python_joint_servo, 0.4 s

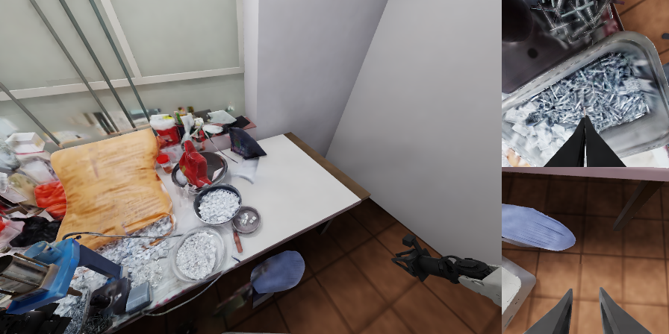R joints 13 -92 38 98 -67 -5 12, 400 -533 110, 47 27 -84, 50 -86 1, 30. L joints -40 40 38 -84 -46 -35 68, 181 736 54, 5 -3 -100, -100 3 -5, 1. Torso joints -304. Base. Camera 159 58 833, 74 2 -67, 2 -100 -1
right.servo_j([0.221, -1.606, 0.662, 1.715, -1.163, -0.087, 0.206])
right.gripper.move(0.030)
left.servo_j([-0.703, 0.692, 0.659, -1.457, -0.796, -0.605, 1.187])
left.gripper.move(0.001)
torso.move(-0.304)
base.move(0.000, 0.000, 0.000)

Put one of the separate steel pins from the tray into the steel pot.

left.servo_j([-0.726, 0.679, 0.705, -1.481, -0.744, -0.625, 1.205])
left.gripper.move(0.000)
base.move(0.000, 0.000, -0.001)
